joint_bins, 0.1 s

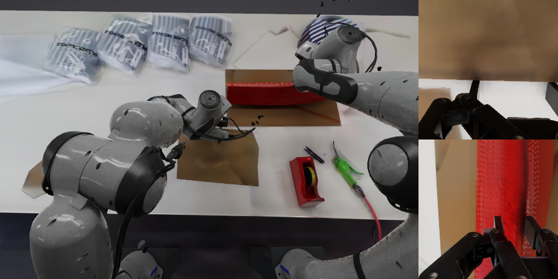R joints -18 33 14 -98 -9 145 -94, 739 -360 147, 27 1 -96, -96 -4 -27, 33. L joints -16 38 -9 -112 24 159 -40, 597 18 4, 21 -3 -98, 9 100 -1, 81. Camera 154 35 902, 38 0 -92, -1 -100 0

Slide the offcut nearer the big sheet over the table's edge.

128 128 128 128 128 128 128 1 126 125 130 123 129 130 124 229
